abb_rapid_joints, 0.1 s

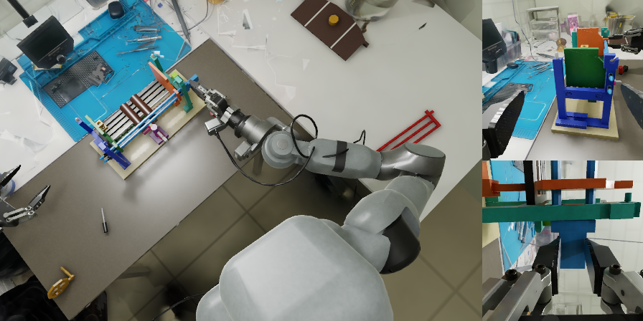R joints -52 41 -9 120 -49 -30 -3, 560 -113 138, 96 28 0, 0 1 100, 24. L joints 120 20 -56 -73 -104 -26 72, 525 329 213, 40 -90 -17, -91 -41 1, 84. Camera 98 34 1074, 22 -14 -96, -55 -84 0
T_ROB_R: MoveAbsJ [-52.4,41.1,-8.7,119.8,-48.9,-29.9,-2.8], vmax, fine, tool0;
T_ROB_R: g_MoveTo 23.5;
T_ROB_L: MoveAbsJ [120.1,19.6,-56.5,-72.7,-103.7,-25.9,72.5], vmax, fine, tool0;
T_ROB_L: g_MoveTo 83.6;

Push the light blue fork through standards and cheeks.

T_ROB_R: MoveAbsJ [-52.5,41.1,-8.5,119.9,-48.5,-29.9,-3.2], vmax, fine, tool0;
T_ROB_R: g_MoveTo 46.3;
T_ROB_L: g_MoveTo 84.0;
